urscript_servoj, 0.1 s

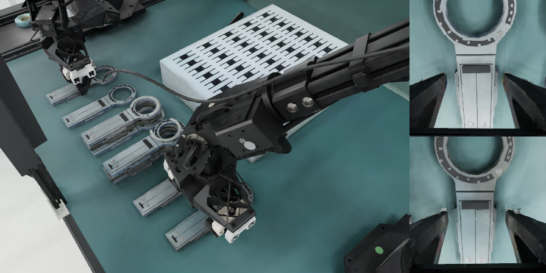R joints 29 8 37 -1 45 119, -149 -188 17, 0 0 -100, 1 -100 0, 50. L joints -36 5 41 1 44 -127, -173 227 15, 1 1 -100, -1 -100 -1, 49. Camera -301 -386 510, 39 51 -77, 79 -62 -1
servoj([0.5078, 0.1386, 0.6468, -0.0238, 0.7911, 2.0832]) # right
rq_move(61) # right
servoj([-0.6251, 0.0897, 0.7206, 0.0142, 0.7633, -2.2079]) # left
rq_move(64) # left

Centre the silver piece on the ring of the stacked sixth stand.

servoj([0.5072, 0.0878, 0.6261, -0.0222, 0.8561, 2.0803]) # right
rq_move(60) # right
servoj([-0.6232, 0.0353, 0.7009, 0.0116, 0.8326, -2.2040]) # left
rq_move(61) # left
